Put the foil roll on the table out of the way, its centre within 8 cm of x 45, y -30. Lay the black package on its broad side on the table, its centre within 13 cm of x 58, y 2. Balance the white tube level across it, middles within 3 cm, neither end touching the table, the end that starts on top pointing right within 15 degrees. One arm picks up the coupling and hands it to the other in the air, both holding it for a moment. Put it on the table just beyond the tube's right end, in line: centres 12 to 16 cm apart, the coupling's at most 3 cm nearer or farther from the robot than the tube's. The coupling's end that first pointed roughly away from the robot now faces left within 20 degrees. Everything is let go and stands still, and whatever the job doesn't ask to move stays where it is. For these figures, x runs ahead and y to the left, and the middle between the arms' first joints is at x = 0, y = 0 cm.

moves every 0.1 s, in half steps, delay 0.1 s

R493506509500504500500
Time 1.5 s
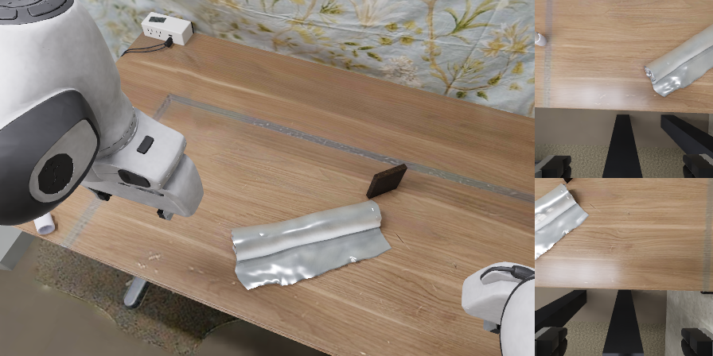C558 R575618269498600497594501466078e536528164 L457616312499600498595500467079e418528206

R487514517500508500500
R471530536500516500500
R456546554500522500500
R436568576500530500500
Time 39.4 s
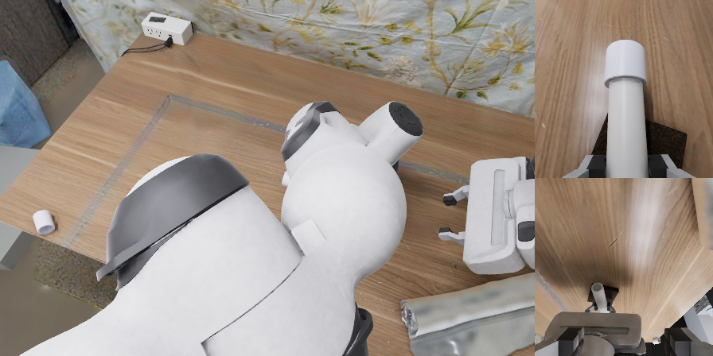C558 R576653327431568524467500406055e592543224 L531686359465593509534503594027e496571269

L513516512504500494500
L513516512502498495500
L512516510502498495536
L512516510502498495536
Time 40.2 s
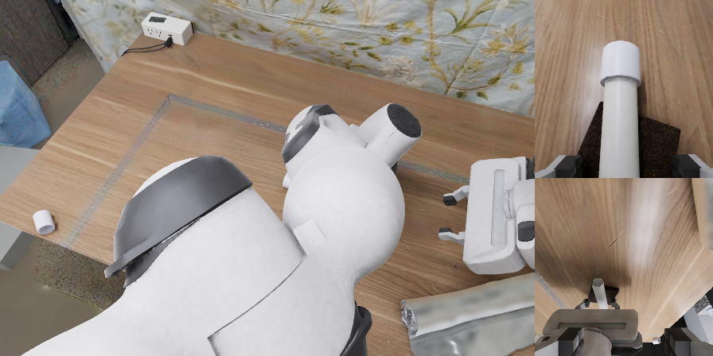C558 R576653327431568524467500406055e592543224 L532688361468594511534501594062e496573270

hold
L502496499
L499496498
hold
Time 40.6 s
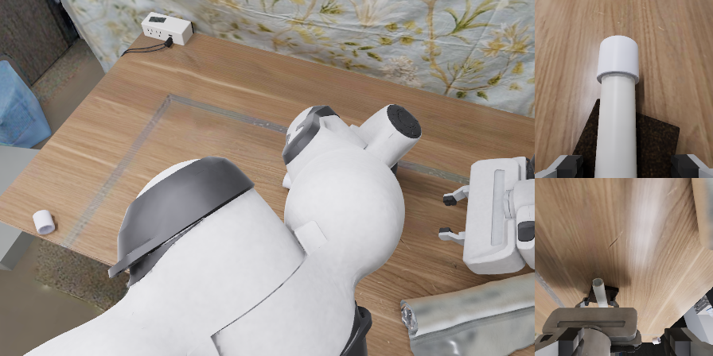C558 R576653327431568524467500406055e592543224 L532689361468594511533501594062e496574270

hold
hold
hold
hold
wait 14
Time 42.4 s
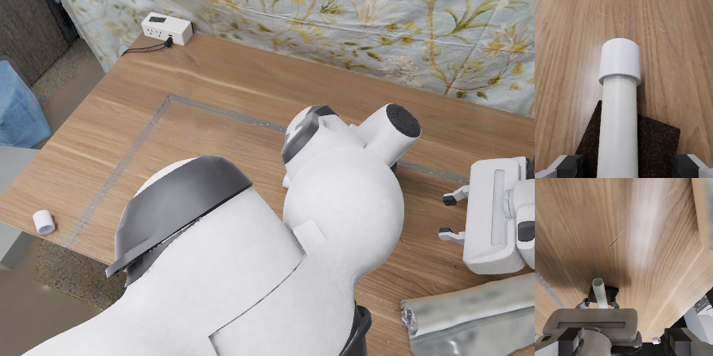C558 R576653327431568524467500406055e592543224 L532688361468594511533501594062e496573270

hold
L502490499
L502478499
L489458498
L473440497
L433432492
L400428489
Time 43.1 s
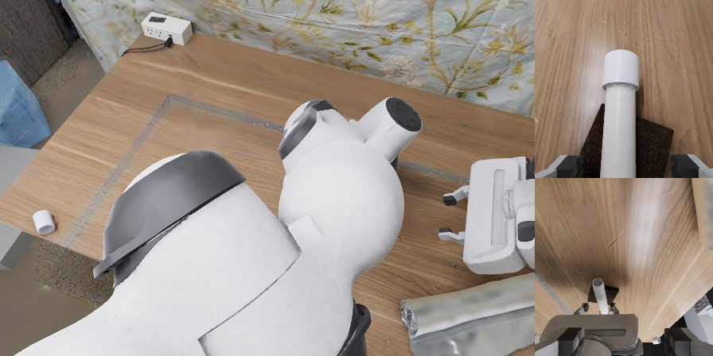C558 R576653327431568524467500406055e592543224 L531684361469595511532500595062e494569269

L358440483498506505500
L331454478499506503500
L314468474497510499500
L307476467494514496500
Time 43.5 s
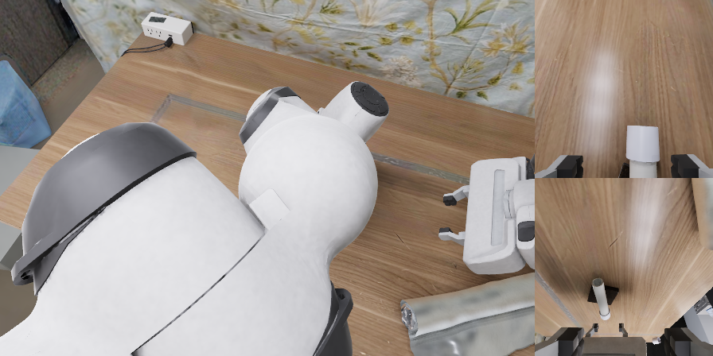C558 R576653327431568524467500406055e592543224 L512676361467594510531501595062e488558267

L309484465490520489500
L311488466488526483500
L313490472484530478500
L316492473482534473500
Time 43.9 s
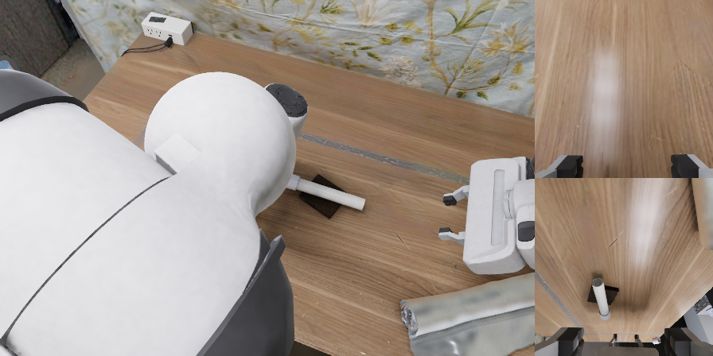C558 R576653327431568524467500406055e592543224 L483675357472596507538504593062e477547269

L321492475480536469500
L325492476480536467500
L329492479482534468500
L330494483482534468500
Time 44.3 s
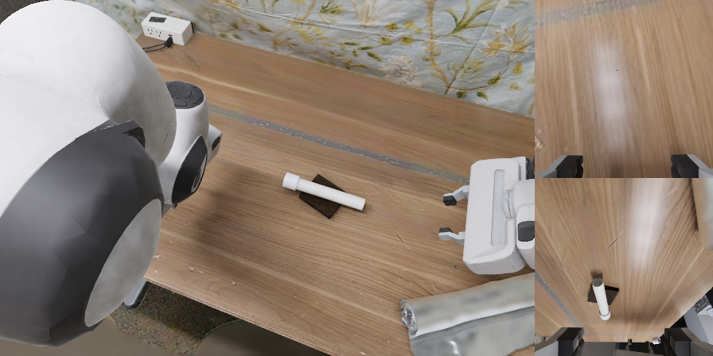C558 R576653327431568524467500406055e592543224 L454676353485599499552509585062e458539276

L331498485483536470500
L331500485483536470500
L331502485481536471500
L332504488480536469500
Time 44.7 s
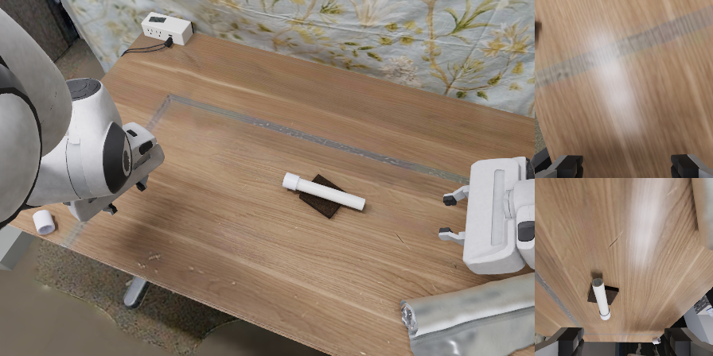C558 R576653327431568524467500406055e592543224 L426676348498600490566508575062e441536280

L332504495480536469500
L330506500480534469500
L343512506482532473500
L354520508483530476500
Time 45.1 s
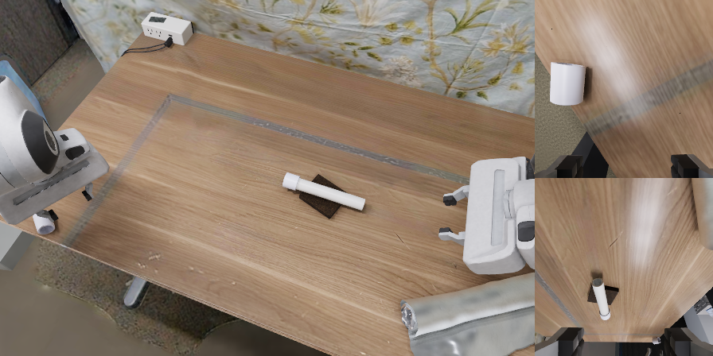C558 R576653327431568524467500406055e592543224 L400675344511597480577504563062e428537283

L387524511485526482500
L414524514487522488500
L447522517489516493500
L468518518492512496500
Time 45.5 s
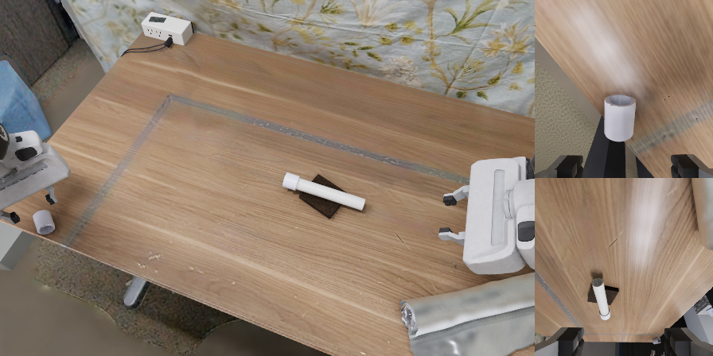C558 R576653327431568524467500406055e592543224 L384676342518595474583500556062e420540287

L482514515494510500500
L485512512496508499500
L484510510496508499500
L484508510496508499500
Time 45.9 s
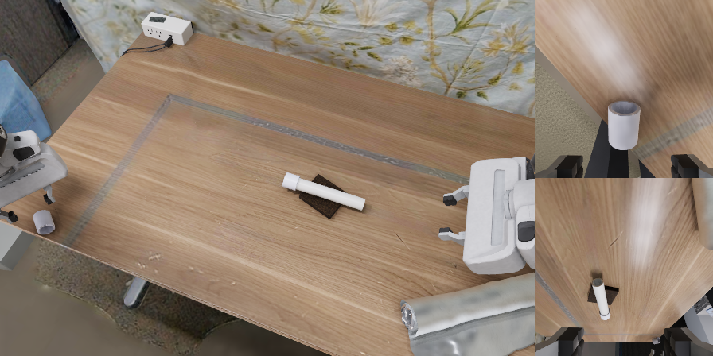C558 R576653327431568524467500406055e592543224 L382677343518594472584500554062e419542289

L484508510496506499500
L488508507
L492506503
L496502501
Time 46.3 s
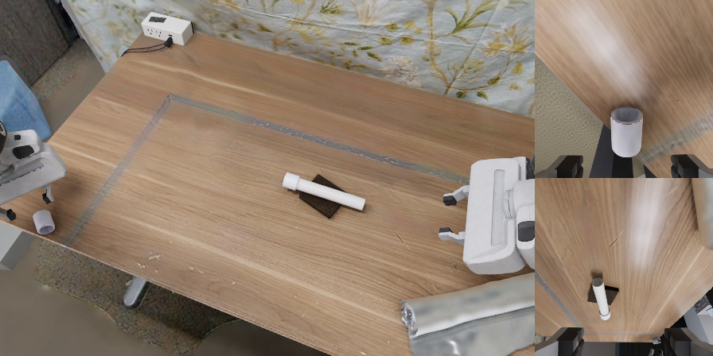C558 R576653327431568524467500406055e592543224 L381678344517594470586501552062e419544291

hold
L504496499
L504496499
L504496499
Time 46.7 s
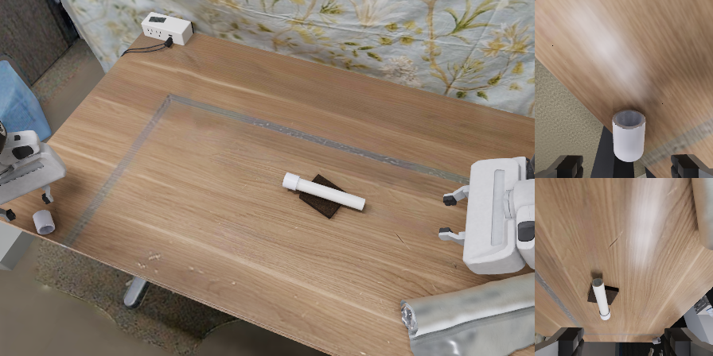C558 R576653327431568524467500406056e592543224 L380678345517594470586501551062e419545292

L503496497
L501496497
L501496497
L501496497
L501496497
L503496497
L503496497
L503498497
L503498497
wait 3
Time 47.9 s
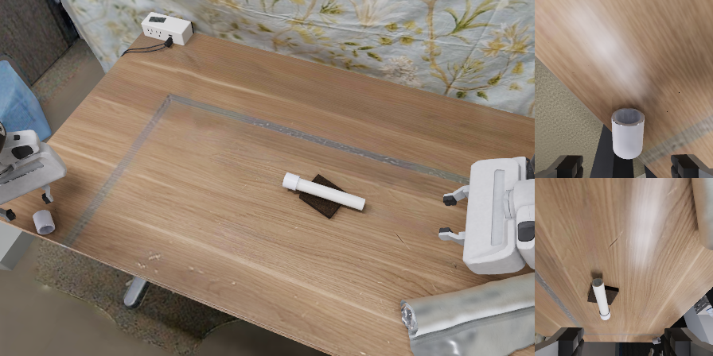C558 R576653327431568524467500406056e592543224 L380678344518594470586500551062e419544291

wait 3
L499506503
L498512505
L498526507
L496540508
L495556508
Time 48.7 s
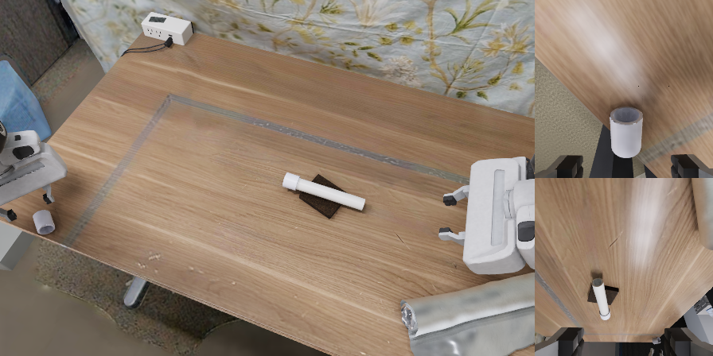C558 R576653327431568524467500406056e592543224 L381678344518594470586500551062e419544291

L493568511
L493570511
L494566513
L493554515
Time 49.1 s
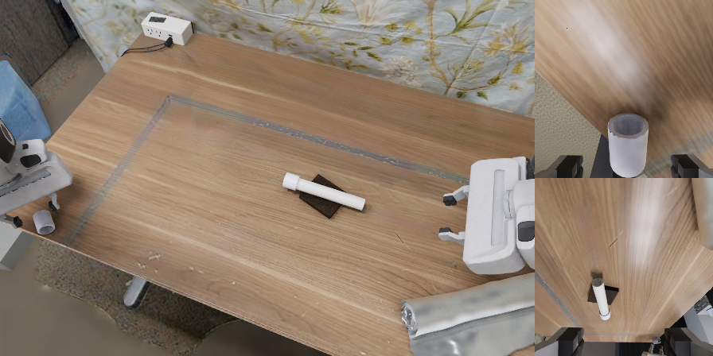C558 R576653327431568524467500406056e592543224 L381684343517593469586501551062e418547294

L492542518
L490530519504500501494
L490524519504500501494
L492520518
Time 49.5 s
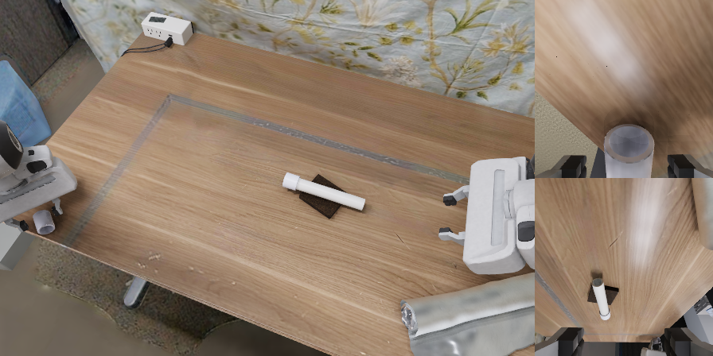C558 R576653327431568524467500406056e592543224 L382688343517593468586502551054e417550296

L492520518
L493520515
L493520515
L494518513
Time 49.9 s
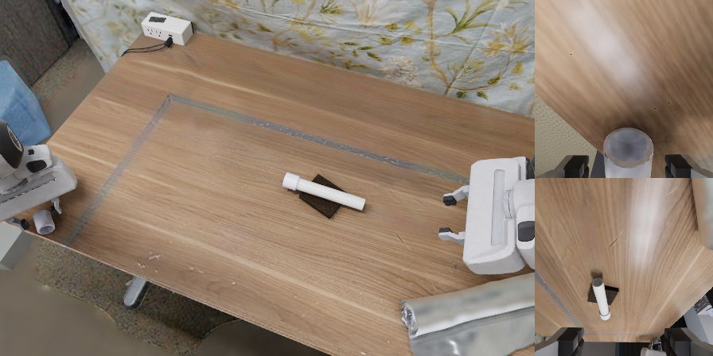C558 R576653327431568524467500406056e592543224 L381688344517594469586501551053e417550297

L495514508
L496508506
L497502503502500499494
L498498501502500499494
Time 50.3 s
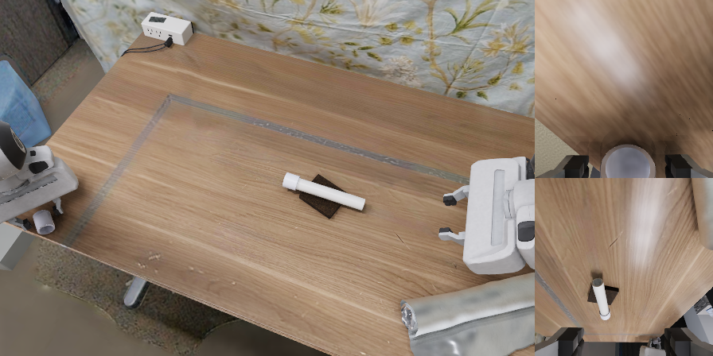C558 R576653327431568524467500406056e592543224 L381691345517594470586501551053e417552299

L500494500500500500489
L501494497500500500489
L501494497500500500489
L501496497500500500489
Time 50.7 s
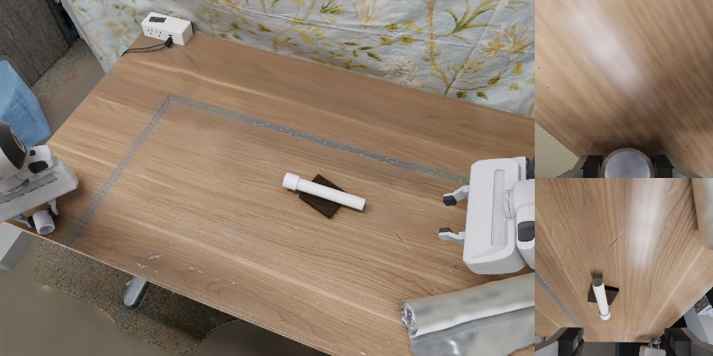C558 R576653327431568524467500406056e592543224 L380691346517594470586501551033e417552299

L501496497500500500494
L501496497500500500494
L501496497500500500494
L501496497500500500504
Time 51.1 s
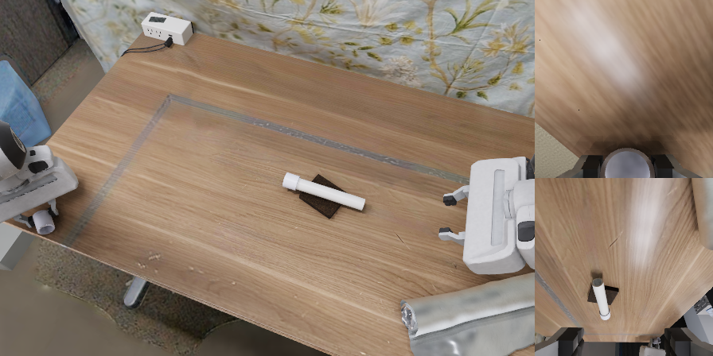C558 R576653327431568524467500406056e592543224 L380691346517594470586501551033e417552299

L501496497
L501496497
L501496497
L501496497
L502496495
L502498495
L501498496
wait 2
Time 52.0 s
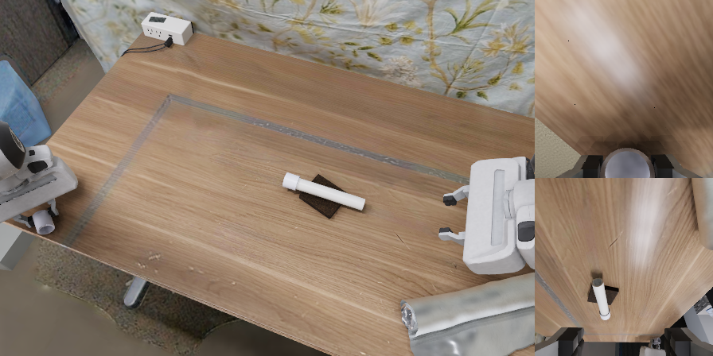C558 R576653327431568524467500406056e592543224 L381690345517594470586500551033e417552298

hold
R488502502 L509492501
R477504506 L519486500
R448508515 L544468499
R425514523 L570452498
R395520534 L606442498498494501500
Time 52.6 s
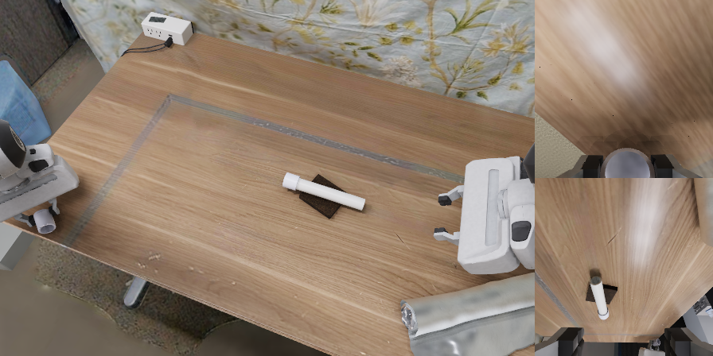C558 R573653327431568524467500405056e592543225 L383688345518594471586500551033e419550297

R374524541 L632436495496488501500
R363526545 L657444492496482501500
R362528548 L671456489496478501500
R378528544 L679470489498472501500
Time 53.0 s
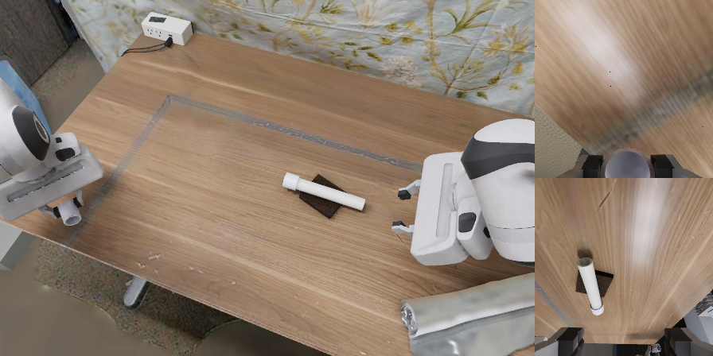C558 R555656331432569523468501405056e588544230 L401681346518594471584500554033e425543290

R392528541 L681480490498468501500
R420524533499504504500 L681486490501466502500
R441520530500504506500 L680490492501466502500
R467514527500504506500 L679490495501466502500
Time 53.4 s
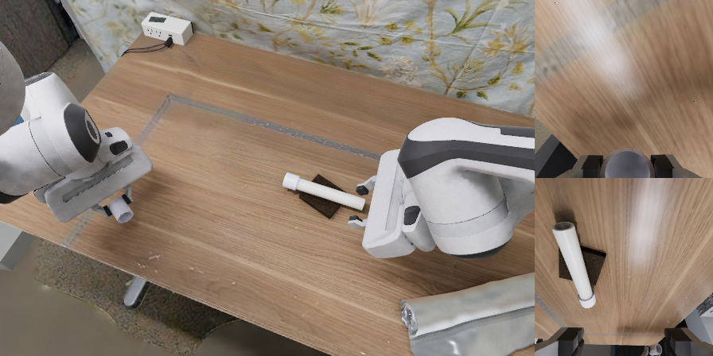C558 R539658335432570523469501405056e585546237 L429677345523594473577500564033e433538284

R485510523500504506500 L677490496501466502500
R493506522500504506500 L676490498501466502500
R497506520500504506500 L676490498499464503500
R497506520500504506500 L678490497499464503500
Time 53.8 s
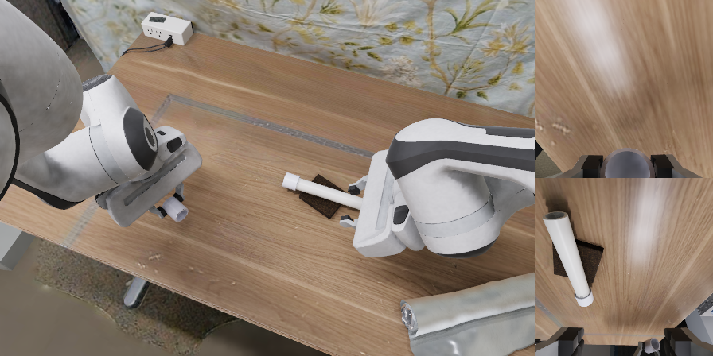C558 R536659336432570523469501405056e585547239 L456675344526594476567500574033e440536281

R496506518500504506500 L678492499499464503500
R495506517499504504500 L680492505501466502500
R496508512 L682494509500466500500
R498506507 L684496510500464500500
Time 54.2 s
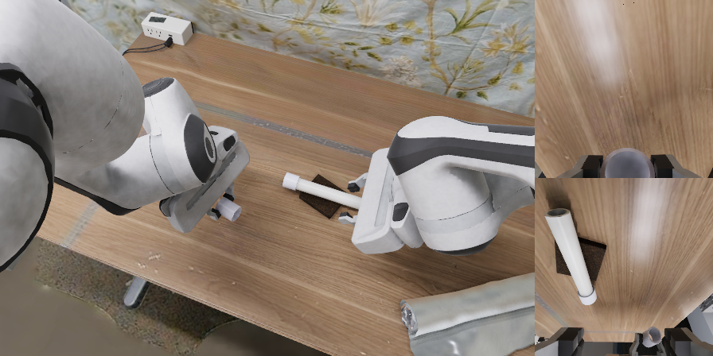C558 R536659337431568524467500406056e586548239 L483673342528594481556500583033e448536278

R499504503 L685502512498464501500
L671510513498466501500
L657514516498470501500
L621520516498474501500
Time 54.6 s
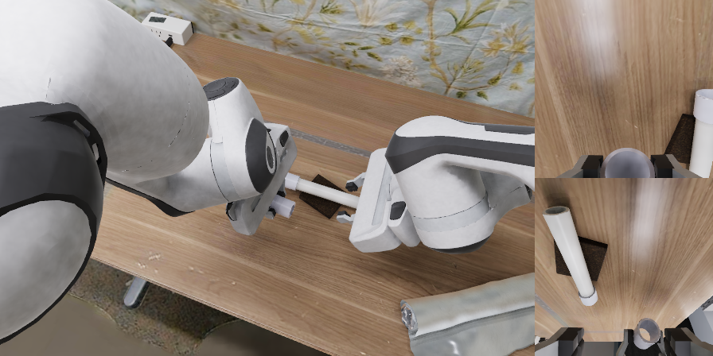C558 R535660338431568524467499406056e586549240 L508669341531594485544500590033e456538276

R503498497 L593520517498478501500
R501498497 L557522518498484501500
L536520517497488499500
L521518516497492499500
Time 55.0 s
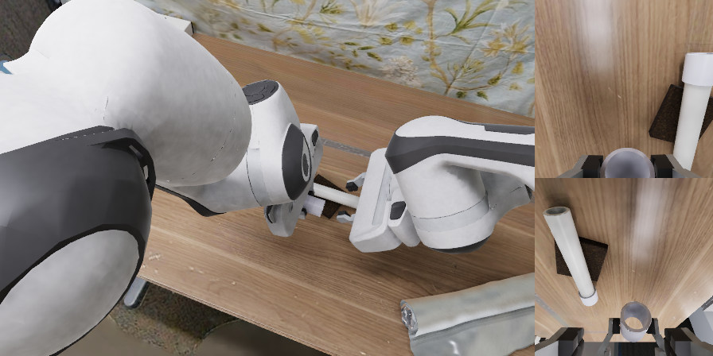C558 R536660338431568524467500406056e586549241 L520670341531594487537500593033e461540276

L517516513498492501500
L515516512498492501500
L515516512498492501500
L514514510
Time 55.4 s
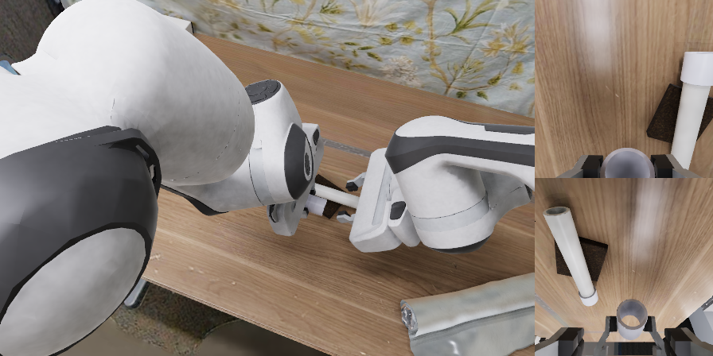C558 R536660338431568524467500406056e586549240 L521670342531594488536500593033e462541277

L511512507
L508508504
L506502500
hold
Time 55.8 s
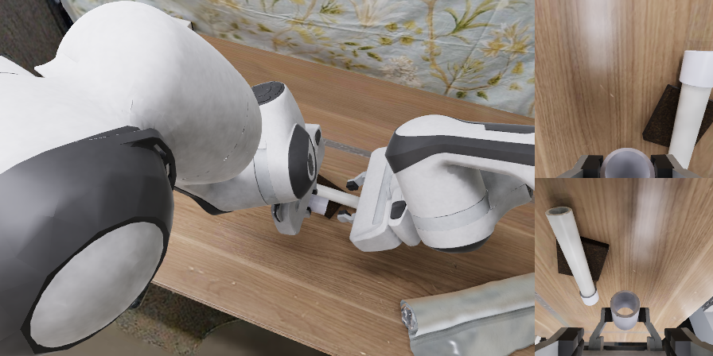C558 R536660339431568524467500406056e586549240 L523672343531594488534501594033e463543279

R501502496 L499496498
R501502496 L497496499
R501502496 L496496499
L496496499
L496496499
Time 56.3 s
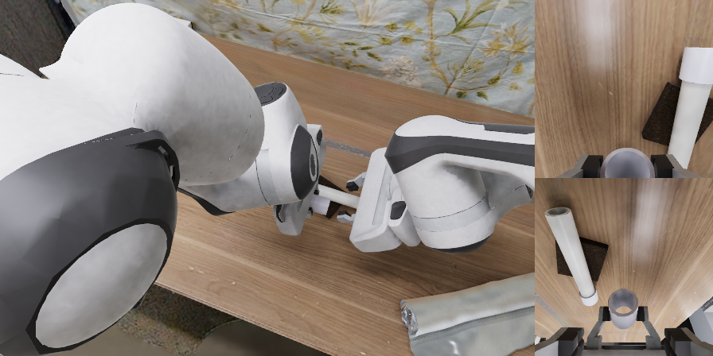C558 R536660338431568524467500406056e585549240 L523672343532594488534501594033e463543279

L497496499
L497496497
L497496497
L497496497
L497496497
L499496496
L499498496
L499498496
L496500495
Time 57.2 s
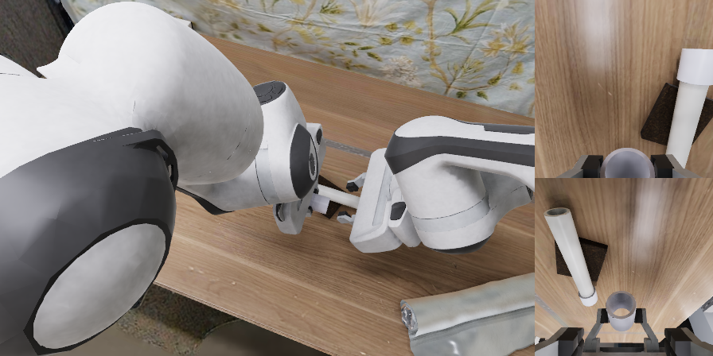C558 R536660338431569524467500406056e585549240 L523672344532594488533501594033e463543279

L497500497
hold
hold
hold
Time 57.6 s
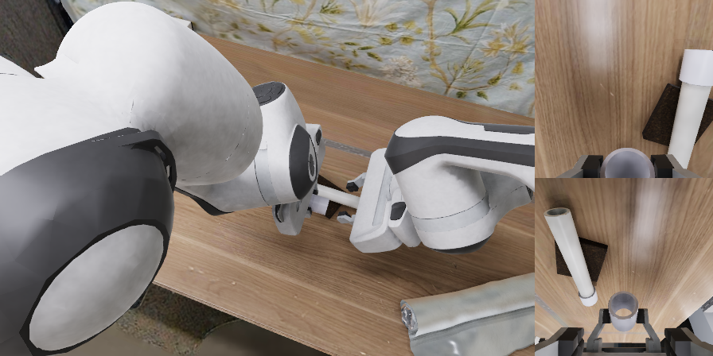C558 R536660338431569524467500406056e585549240 L523672343531594488533501594033e463543278

hold
R496504501
R494508502
R486520507
R478532510
R468544516
R461554521
R460552525
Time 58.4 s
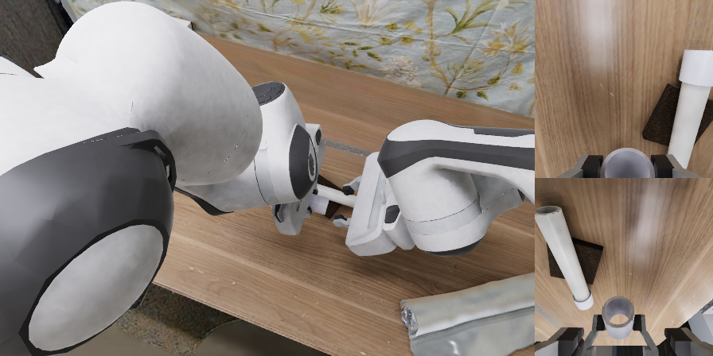C558 R533663337432569523468500405056e585550242 L523672343531594488533501594033e463543278

R466548529
R475538530504502505500
R483528530504502505500
R491520527503502503496
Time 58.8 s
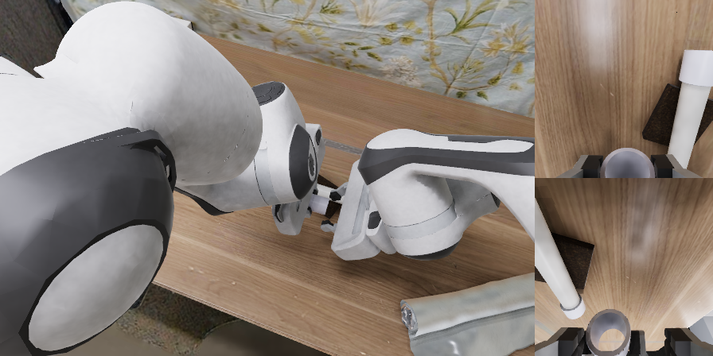C558 R529668338432570522468499405056e585554246 L523672343531594488533501594033e463543278

R494514525
R496510523
R492510520
R494510519
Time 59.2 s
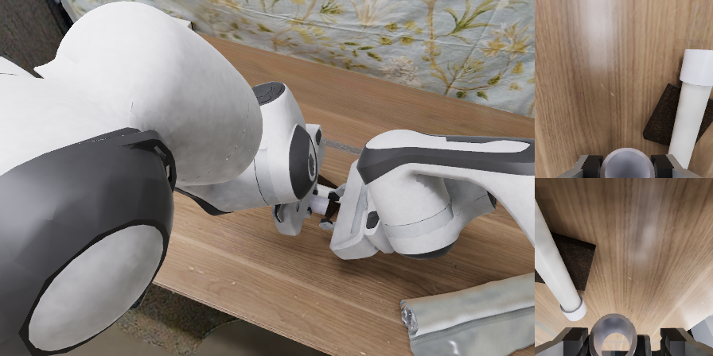C558 R528669339431569523468500405050e585555247 L523672343531594488534501594033e463543278

R495510517
R497508514
R499504509
R501502504501500502494
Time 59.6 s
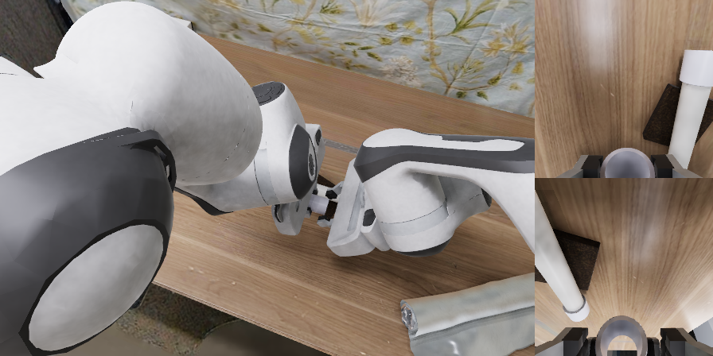C558 R528671341431568524467500405050e585557249 L523672343531594488534501594033e463543278

R502498499500500500494
R501498497500500500489
R501496497500500500489
R501496497500500500494
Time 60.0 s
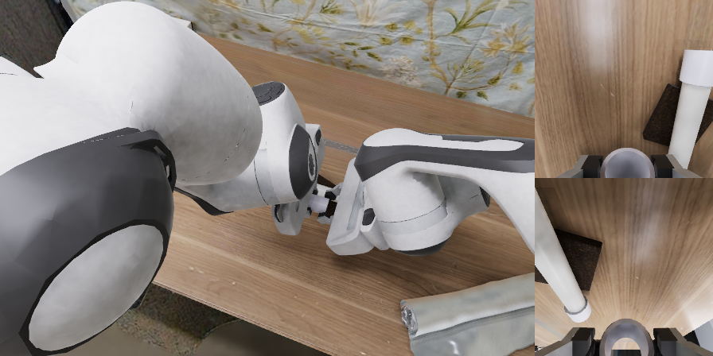C558 R527671341431568524467500406036e586558249 L523672343531594488534501594033e463543278

R503496497500500500489
R503496497500500500494
R503496497500500500494
R503496497500500500494
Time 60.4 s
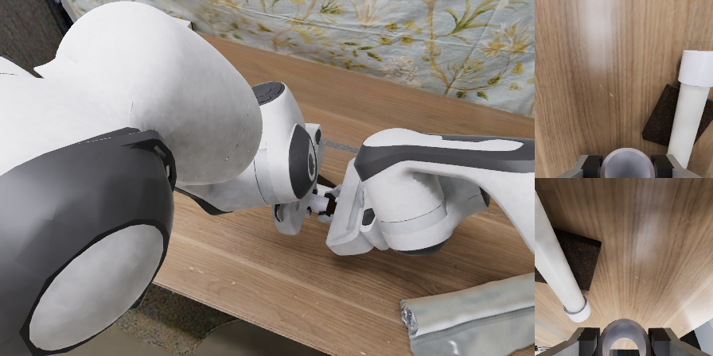C558 R527671341431568524467500406033e586558249 L523672344531594488534501594033e463543278

R503496497500500500504
R503496497
R501496497
R501498497
R501498497
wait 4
L499502498500500500525
L499502498500500500525
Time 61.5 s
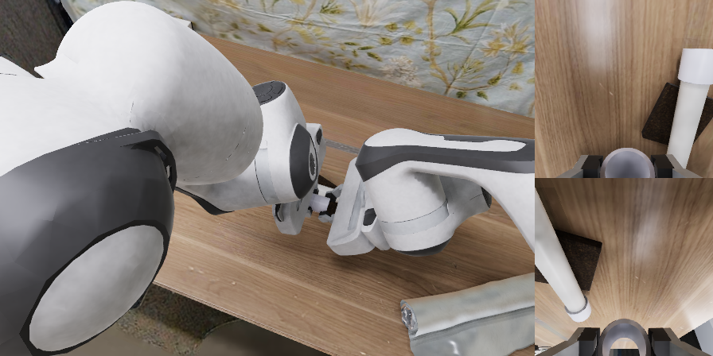C558 R528671341431568524467500406033e586558249 L523672343532594488534501594037e463543278

L498502501500500500518
R495498498
R495498498
R495500498
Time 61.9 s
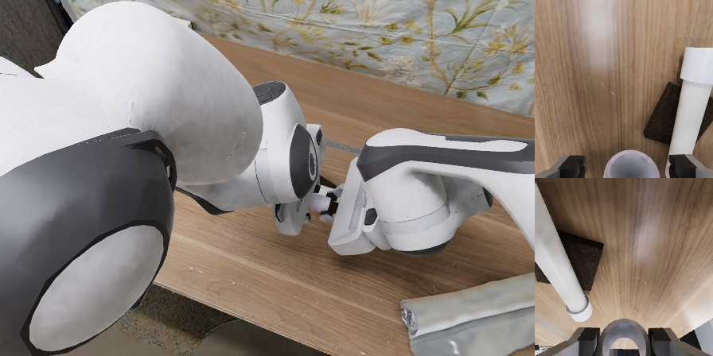C558 R528671341431568524467500406033e586558249 L523672343532594487534501594059e463543278

L493492505
L486484507
R511500500 L466466512
R522500501 L449450516
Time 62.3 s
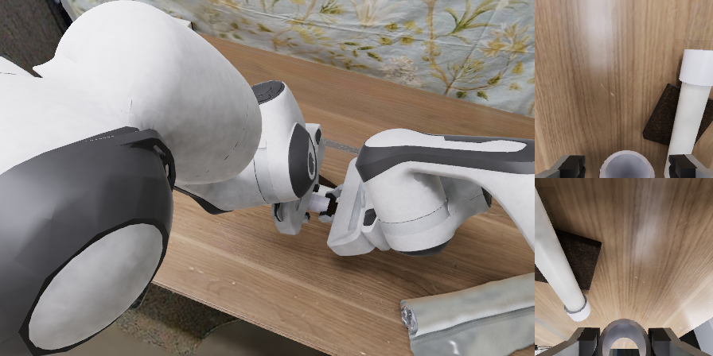C558 R528671341431568524467500405033e586558249 L522672344532594487534501594059e462542278

R556500501 L421432522
R586502503 L401420525
R629502504 L391424522
R660502508 L392432518
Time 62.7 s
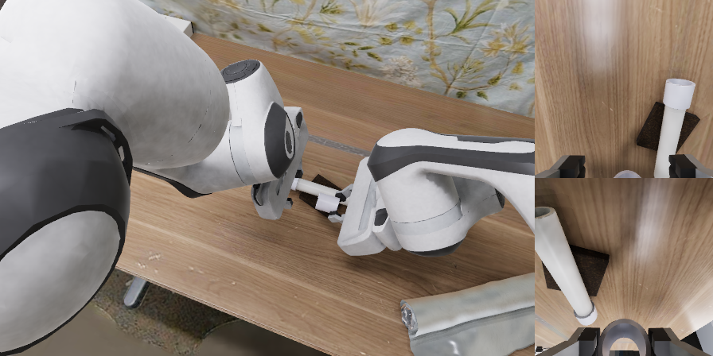C558 R535671341432569525466500406033e588557247 L512664349532594488533501594059e457538276

R668508512501500502500 L414450510
R663514516 L437464503
R625536521 L464478496
R590556525 L485488493
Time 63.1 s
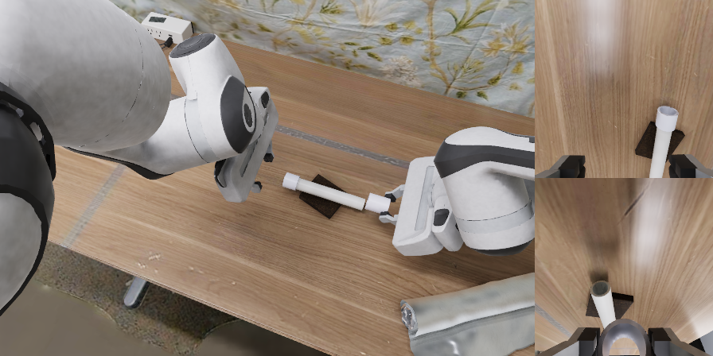C558 R560671341433569526464500407033e593557242 L499657352532594488533501595059e450534273

R545578531501496504500 L495494491
R517598534502494506500 L497496492
R498598535502494506500 L498494494
R493590534501496504500 L499494496
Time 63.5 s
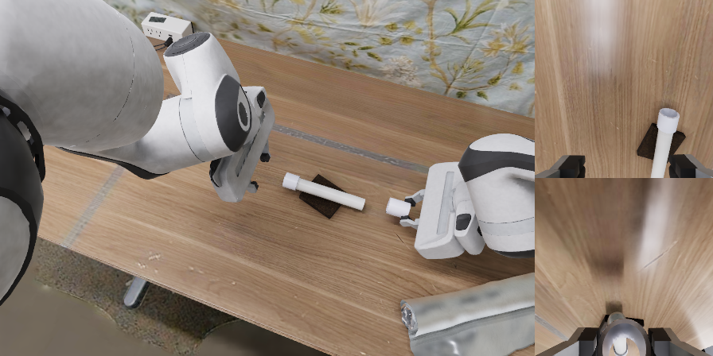C558 R569679342433569525465500406033e596562244 L498656352532594488533501594059e449533272

R496570529 L499494496
R501550527 L499494496
R506534523 L499496498
R507526521
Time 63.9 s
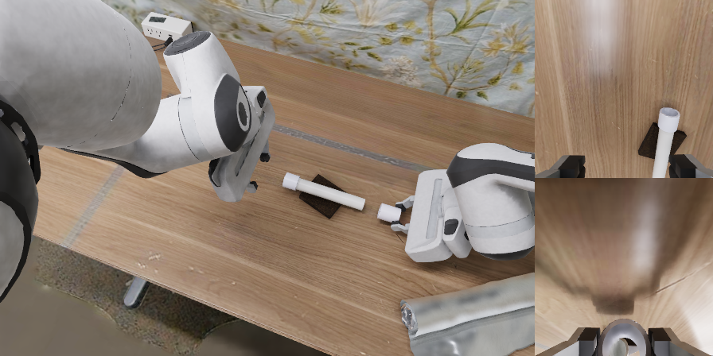C558 R567687344431568524466498406033e597569248 L498656351532594488534501594059e449533272

R506522517504498499540
R505522515504498499540
R503522514502498499533
R502518510502500499512
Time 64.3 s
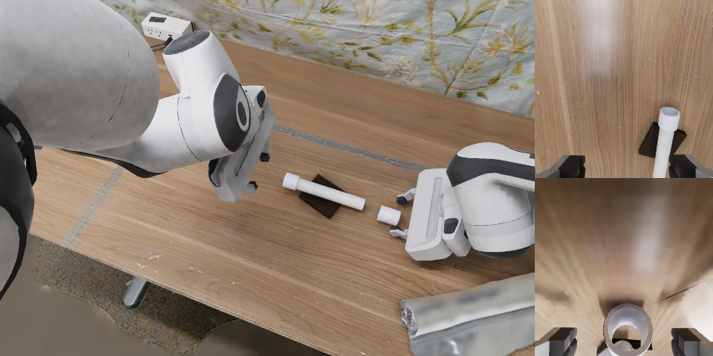C558 R568688345431568525466500406070e597571249 L498655351532594488534501594059e449533271

R500510506
hold
hold
R502494499
